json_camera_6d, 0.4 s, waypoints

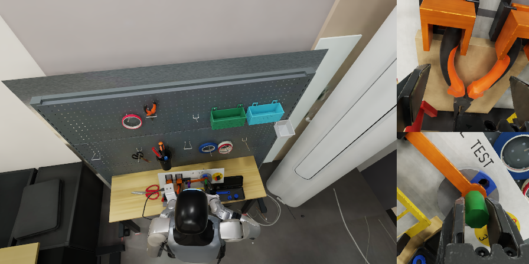R 46 284 1167, -28 -59 76, 60 -72 -33, 19. L -136 335 1210, -3 -33 94, 100 -4 1, 80. Camera 1328, 0 -57 -82
{"right": {"position": [0.046, 0.284, 1.167], "rotation": [-0.746, -0.364, -0.557, 0.603, -0.724, -0.335], "gripper": 0.019}, "left": {"position": [-0.136, 0.335, 1.210], "rotation": [-0.031, -0.943, -0.333, 0.999, -0.038, 0.015], "gripper": 0.080}}

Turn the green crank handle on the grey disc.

{"right": {"position": [0.033, 0.289, 1.168], "rotation": [-0.859, -0.229, -0.458, 0.405, -0.851, -0.334], "gripper": 0.007}, "left": {"position": [-0.136, 0.335, 1.210], "rotation": [-0.031, -0.943, -0.332, 0.999, -0.038, 0.014], "gripper": 0.080}}
